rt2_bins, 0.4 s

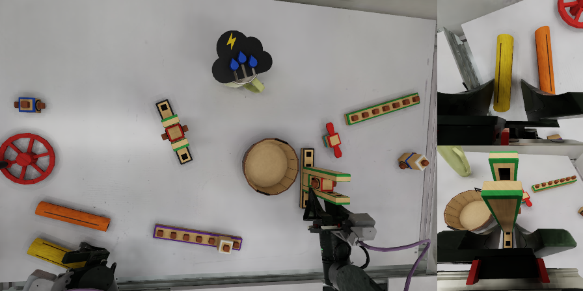R 309 -148 80, 95 1 -32, 2 -100 3, 31. L 143 417 27, 29 71 -64, 93 -37 0, 61. Camera 449 208 702, -5 -17 -98, 4 -99 16

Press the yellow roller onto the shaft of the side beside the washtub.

0 128 128 128 128 128 127 197 128 128 127 128 129 128 83
